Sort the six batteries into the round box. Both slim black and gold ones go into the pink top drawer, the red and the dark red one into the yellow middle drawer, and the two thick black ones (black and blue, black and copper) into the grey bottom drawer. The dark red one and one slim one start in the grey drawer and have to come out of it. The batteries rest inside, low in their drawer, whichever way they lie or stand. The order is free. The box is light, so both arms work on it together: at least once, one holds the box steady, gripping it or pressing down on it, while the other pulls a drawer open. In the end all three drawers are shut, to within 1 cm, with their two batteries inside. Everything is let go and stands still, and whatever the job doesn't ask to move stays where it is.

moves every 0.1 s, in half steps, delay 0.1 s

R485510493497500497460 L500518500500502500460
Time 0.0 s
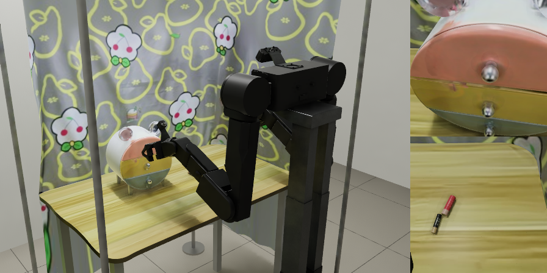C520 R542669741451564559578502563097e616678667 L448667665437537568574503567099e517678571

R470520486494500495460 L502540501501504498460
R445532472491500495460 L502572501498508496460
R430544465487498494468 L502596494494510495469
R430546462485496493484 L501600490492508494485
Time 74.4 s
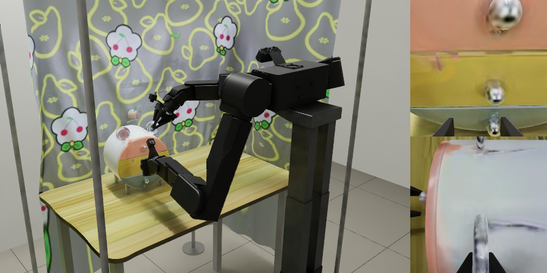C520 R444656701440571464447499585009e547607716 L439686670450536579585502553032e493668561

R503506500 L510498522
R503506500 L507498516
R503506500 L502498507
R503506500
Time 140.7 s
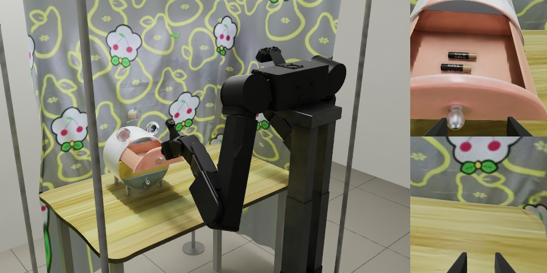C520 R532648742434540564570500572019e615676676 L463661647453543577584493554041e506664539

L494534482495498503500
L496528483495498503500
L496524486498498506500
L499530483
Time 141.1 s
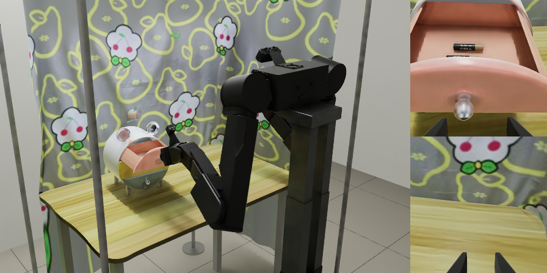C520 R532648742434540564570500572019e615676676 L462665646451540577584497555041e508662536

L500532484496500502500
L500528484496500505500
L500526484495498503500
L502520486
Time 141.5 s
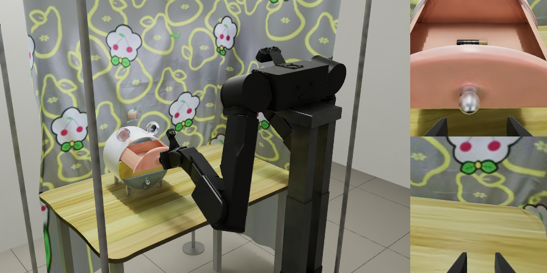C520 R532648742434540564570500572019e615676676 L461668645450539577584499555041e509662535

L502514488
L505512488
L505512488
L505510488
L503510490
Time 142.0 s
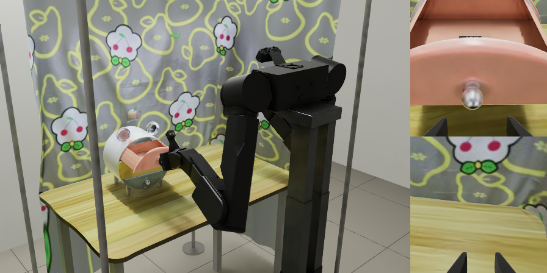C520 R532648742434540564570500572019e615676676 L461669644450539577584499555041e510662535

L504508493
L501502496
hold
hold
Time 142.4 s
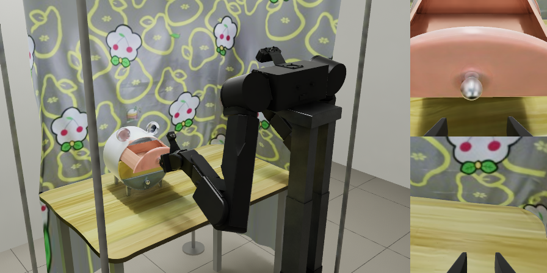C520 R532648742434540564570500572019e615676676 L461671643450541576584500555041e510662534

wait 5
L494500510
L485500521
L469498540
L457490558
L456492570
L459498573
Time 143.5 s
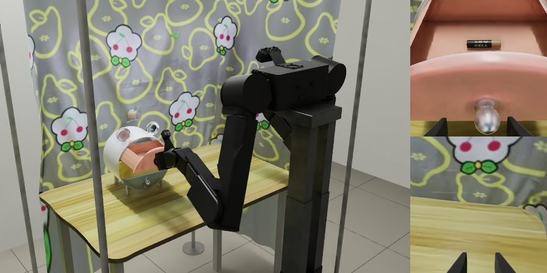C520 R532648742434540564570500572019e615676676 L455670649449541575583501556041e505664540

L466500565
L466500568
L464500571
L461498577
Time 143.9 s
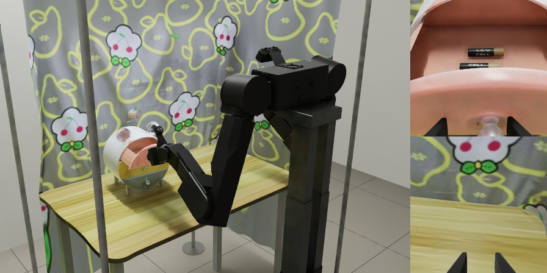C520 R532648742434540564570500572019e615676676 L447670659449541575583501556041e498667552

L461498574
L464498571
L471498559
L480498549
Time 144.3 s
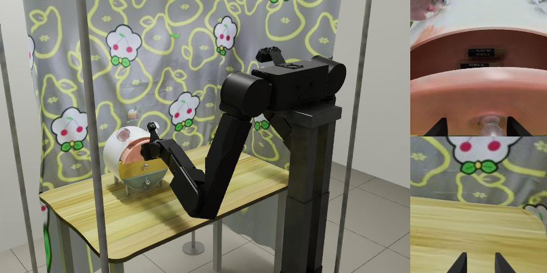C520 R532648742434540564570500572019e615676676 L439670672449541575583501556041e491668564

L489498535
L493496530
L497494526
L499494526
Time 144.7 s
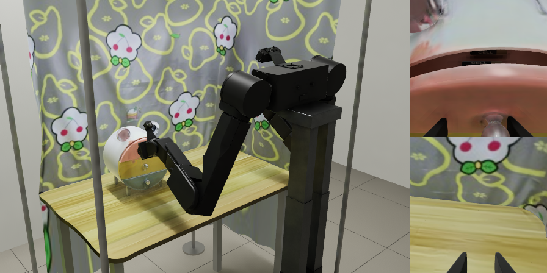C520 R532648742434540564570500572019e615676676 L437671675448541575583501556041e489668568

L501492524
L502492523
L502490520
L503490518
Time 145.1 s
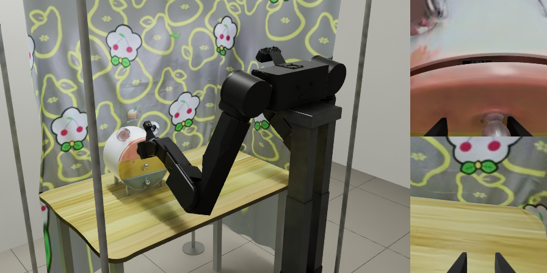C520 R532648742434540564570500572019e615676676 L436671676448542575583501556041e488668569

L504492517
L503490518
L512488507
L521488491
L532488465502504501538
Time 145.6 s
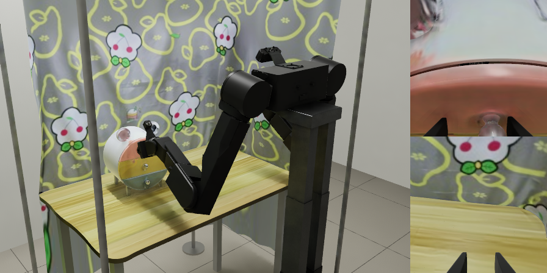C520 R532648742434540564570500572019e615676676 L436670677449541576583501556041e488668569

L538492446500502500538
L531502448498500499525
L516490453500500500506
L512484461
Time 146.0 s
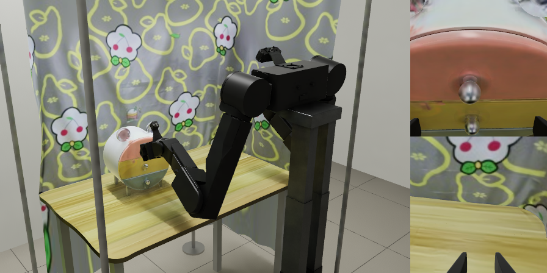C520 R532648742434540564570500572019e615676676 L444669671451541577584499554078e493669562

L512488461e518498466
L513496466e519500471
L509494474
L507496480
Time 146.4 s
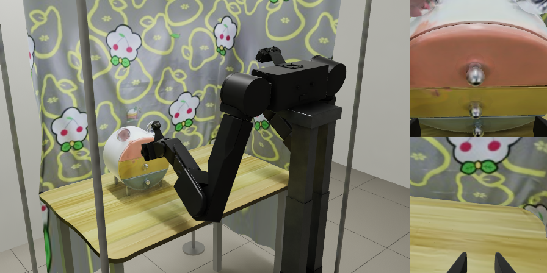C520 R532648742434540564570500572019e615676676 L446668666451541577584500554078e495668558

L507496480
L505498478
L507498477
L505498475
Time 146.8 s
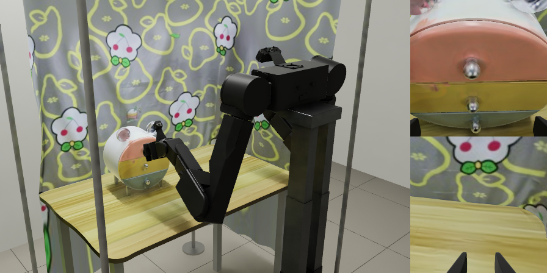C520 R532648742434540564570500572019e615676676 L448667664451540577584500554078e497668556

L502498479
L499500483
L497500487
L496500489
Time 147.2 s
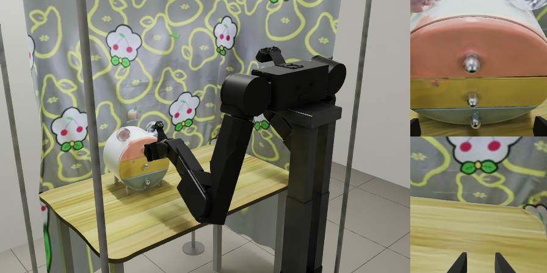C520 R532648742434540564570500572019e615676676 L449667663451540577585500553078e497668555

L496500489
L496500489
L498500490
L500500494
hold
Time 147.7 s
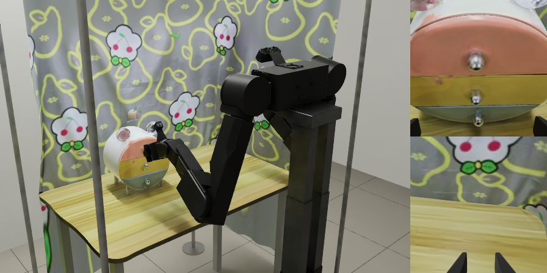C520 R532648742434540564570500572019e615676676 L449667662451541577584500554078e497668554

hold
hold
hold
hold
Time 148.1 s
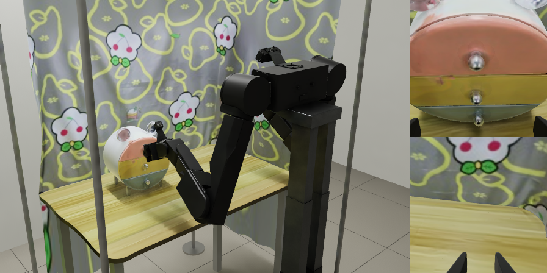C520 R532648742434540564570500572019e615676676 L449667661451541577584500554078e497668554

hold
hold
hold
hold
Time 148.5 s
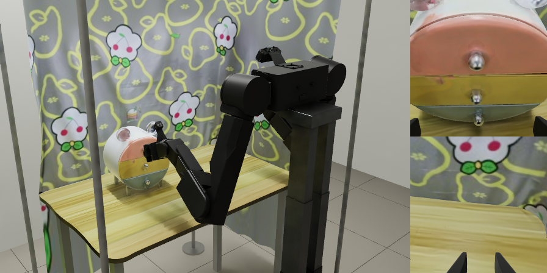C520 R532648742434540564570500572019e615676676 L449667661451541577584500554078e497668554

hold
hold
hold
hold
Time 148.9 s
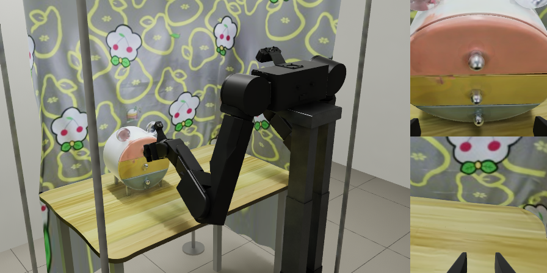C520 R532648742434540564570500572019e615676676 L449667661451541577584500554078e497668554

done
